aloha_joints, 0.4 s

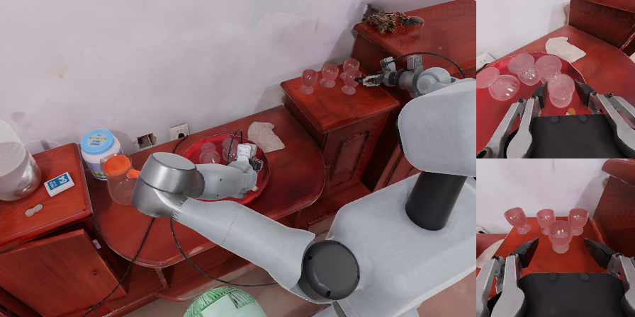R joints -130 -8 86 89 97 -15 2, 659 -478 242, 86 9 -50, 7 -100 -5, 88. L joints 137 51 -69 -107 -106 -6 -18, 571 68 86, 61 -44 -66, -59 -81 0, 51. Camera -151 453 1053, 59 -27 -76, -42 -91 0
[2.384, 0.881, -1.213, -1.859, -1.845, -0.106, -0.313, 0.51, -2.262, -0.147, 1.495, 1.560, 1.701, -0.263, 0.031, 0.87]

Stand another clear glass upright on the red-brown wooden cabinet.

[2.207, 0.808, -1.241, -1.962, -1.927, 0.026, -0.307, 0.34, -2.280, -0.040, 1.493, 1.651, 1.979, -0.111, -0.214, 0.88]
